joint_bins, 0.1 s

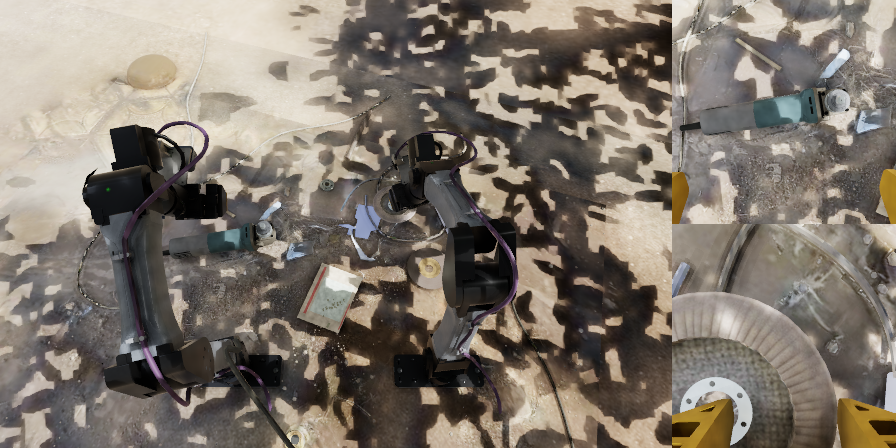R joints 6 104 77 -43 -2 -12, 411 -184 91, 35 7 -93, 30 -95 4, 47. L joints 14 77 99 -84 5 11, 275 281 306, 47 1 -88, 2 -100 -1, 93. Camera -104 -17 926, 47 2 -88, 0 -100 -2

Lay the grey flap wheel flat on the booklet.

140 116 116 127 129 127 94 128 128 128 128 128 128 255
